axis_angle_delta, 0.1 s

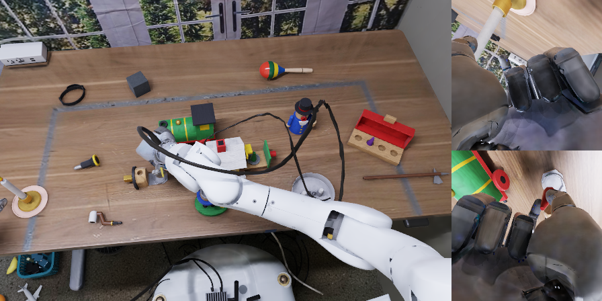R 488 120 61, 4 -7 -100, -94 -33 -1, 9, tips -40 -159 223, -38 -175 223, -17 -148 123, 4 -150 118, 19 -160 112. L 454 509 105, 56 -60 -58, 68 73 -9, 37, tips -70 137 224, -70 184 225, -34 144 125, -13 145 122, 3 153 113. Camera 44 12 879, 50 -9 -86, -17 -98 0

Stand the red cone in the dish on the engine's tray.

right position: 0.6 0.4 -0.8; rotation: -0.82 0.53 -0.20 0.3; gripper: 0.0; index: 0.0 0.0 0.0
left position: 0.0 0.0 0.0; gripper: 3.8; thumb: 0.0 0.0 0.0; little: 0.0 0.0 0.0
